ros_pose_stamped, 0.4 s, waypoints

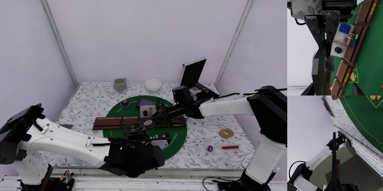R 238 -20 159, -22 93 -29, -38 -36 -85, 6. L 169 4 162, 92 -21 -33, -38 -34 -86, 51. Camera -167 -1 655, 76 2 -65, 2 -100 0
right_pose: {position: {x: 0.2384, y: -0.0205, z: 0.1592}, orientation: {x: -0.798, y: 0.095, z: 0.203, w: 0.560}}
right_gripper: {position: 0.0059}
left_pose: {position: {x: 0.1689, y: 0.0039, z: 0.1617}, orientation: {x: -0.633, y: 0.514, z: -0.518, w: 0.258}}
left_gripper: {position: 0.0506}

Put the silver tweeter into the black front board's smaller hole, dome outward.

right_pose: {position: {x: 0.2426, y: -0.0267, z: 0.1476}, orientation: {x: -0.809, y: 0.131, z: 0.186, w: 0.542}}
right_gripper: {position: 0.0000}
left_pose: {position: {x: 0.1700, y: -0.0027, z: 0.1754}, orientation: {x: -0.644, y: 0.501, z: -0.530, w: 0.233}}
left_gripper: {position: 0.0503}
